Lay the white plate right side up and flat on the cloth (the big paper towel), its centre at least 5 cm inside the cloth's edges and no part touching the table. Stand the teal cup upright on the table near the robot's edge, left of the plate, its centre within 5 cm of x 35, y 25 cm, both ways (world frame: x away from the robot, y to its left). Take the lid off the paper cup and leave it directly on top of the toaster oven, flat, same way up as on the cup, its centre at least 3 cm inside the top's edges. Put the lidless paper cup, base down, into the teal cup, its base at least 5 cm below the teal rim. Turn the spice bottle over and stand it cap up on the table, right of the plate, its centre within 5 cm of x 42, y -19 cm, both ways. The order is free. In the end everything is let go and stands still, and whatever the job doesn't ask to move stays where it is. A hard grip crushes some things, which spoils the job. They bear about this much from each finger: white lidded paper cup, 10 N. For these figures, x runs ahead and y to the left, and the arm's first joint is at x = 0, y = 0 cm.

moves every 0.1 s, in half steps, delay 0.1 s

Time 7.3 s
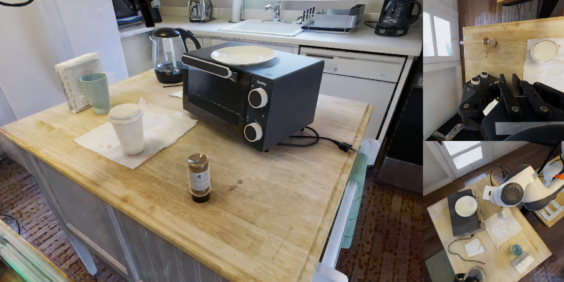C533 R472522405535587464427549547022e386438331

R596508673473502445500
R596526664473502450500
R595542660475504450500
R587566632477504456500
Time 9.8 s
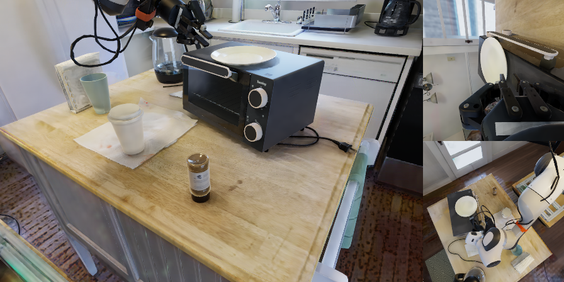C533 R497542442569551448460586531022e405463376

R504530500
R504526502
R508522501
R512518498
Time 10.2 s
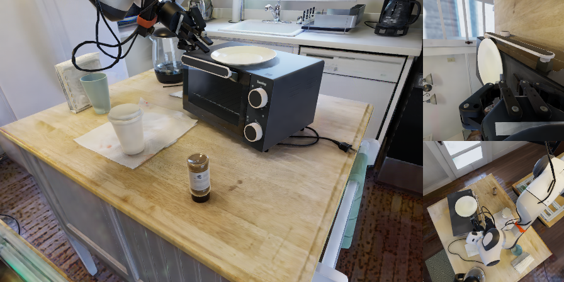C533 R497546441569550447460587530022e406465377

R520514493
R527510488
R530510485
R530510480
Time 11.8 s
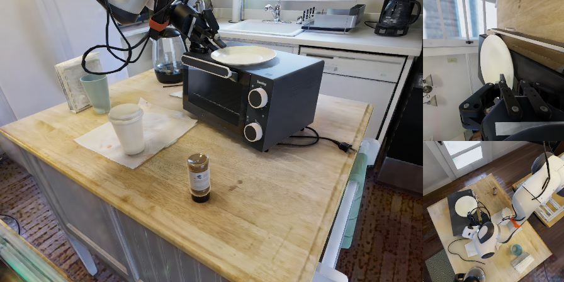C533 R506547436569550448460587531022e409464375

R496500494
R497500497
hold
hold
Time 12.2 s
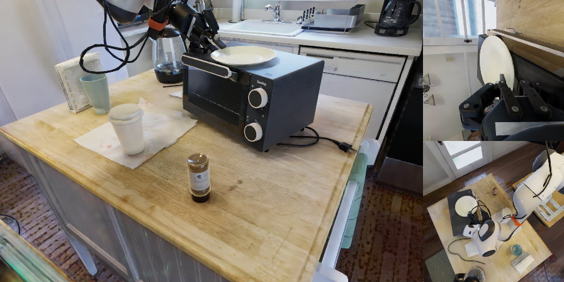C533 R506547435569551449459586530022e408462374

hold
hold
R501500503498500499478
R500502500498500499478
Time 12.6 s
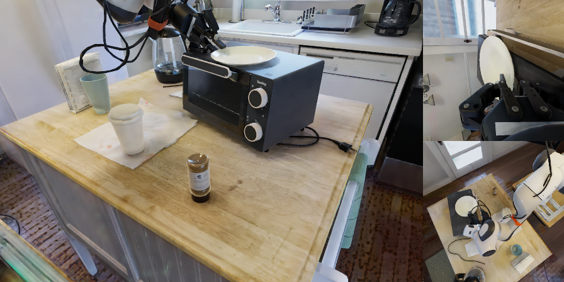C533 R506547435569551449459586531019e408462373

R501500498498500499481
R503500497498502499491
R502500496500502500493
R502500496500502500493
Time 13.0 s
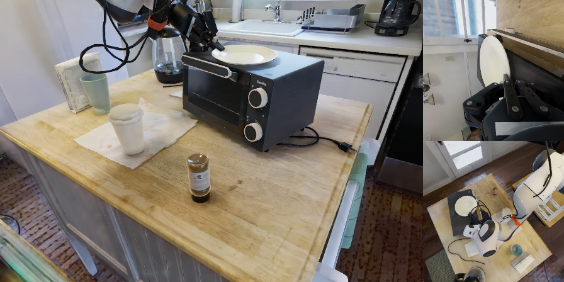C533 R505547436569551449459586530007e408462373

R501482498500502500493
R497464501
R488444508
R476430516
R475444513
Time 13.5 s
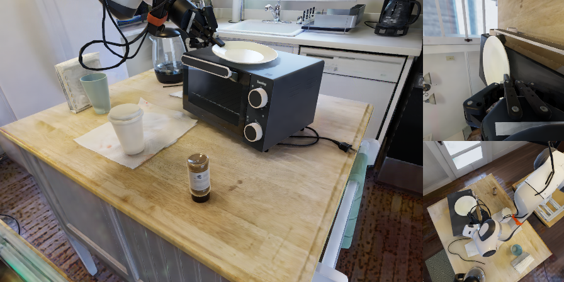C533 R505542436570551450459586530006e408461372

R479458509
R486474503
R492484499497506501494
R492486499497506501494
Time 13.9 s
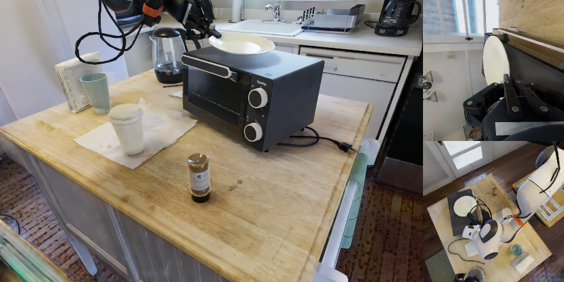C533 R504539438570551451459586530005e407460371

R492486499497506501494
R493486501
R497490503
R501496503
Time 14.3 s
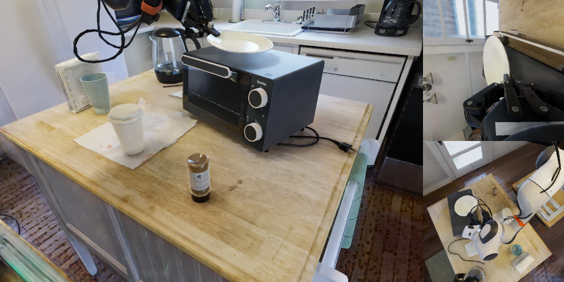C533 R502537437569552449459586531005e406460372

hold
R504504500
R504504502
R503504503
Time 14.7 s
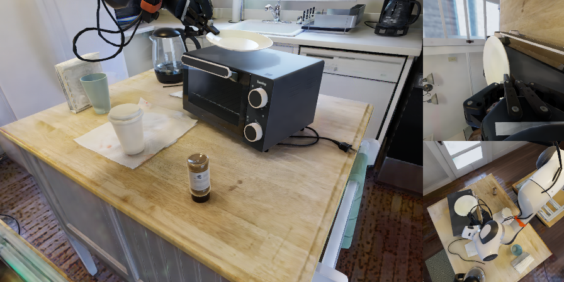C533 R502537437569551449459586531005e406460372

R501504503
hold
hold
hold
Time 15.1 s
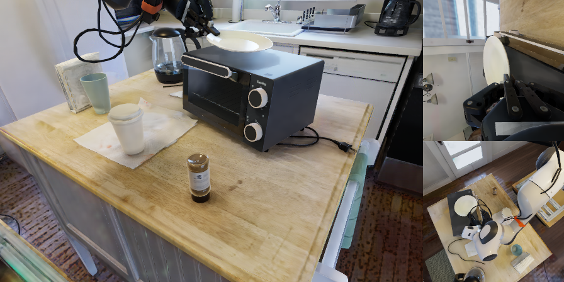C533 R503537437569551448459586530005e406460372

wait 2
R485482520501494498494
R468464541501486498494
R435440572500472500494
R406420595498462499494
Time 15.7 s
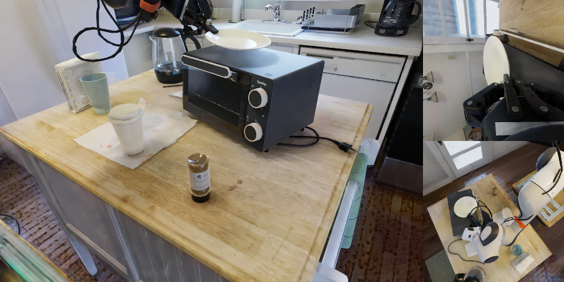C533 R499535442571551452457586529005e404459372

R379412601501450498494
R366410597502442496494
R351428576502436496494
R340446554499430497494
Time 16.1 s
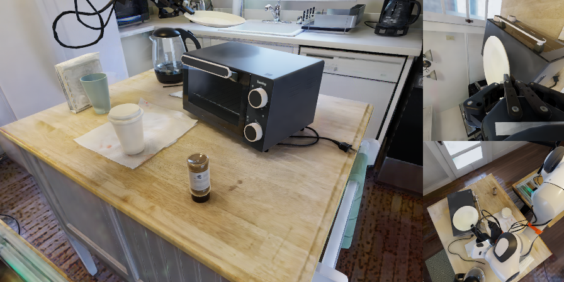C533 R480523461580552470451585518005e396454369

R335476515499430497494
R332500486499430497494
R338532447500430496494
R341558418502430496494
